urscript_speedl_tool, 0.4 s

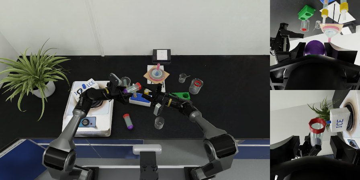R 40 702 483, -90 -2 43, -9 99 -14, 62. L -54 700 477, 70 54 46, -60 11 79, 38. Camera 998, -1 82 57, 100 2 0

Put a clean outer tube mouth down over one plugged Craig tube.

speedl(in_tool([0.000, 0.000, 0.000, 0.00, 0.00, 0.00]), a=5) # right
rq_move(71) # right
speedl(in_tool([0.001, 0.003, -0.001, 0.00, 0.01, 0.00]), a=5) # left
rq_move(255) # left
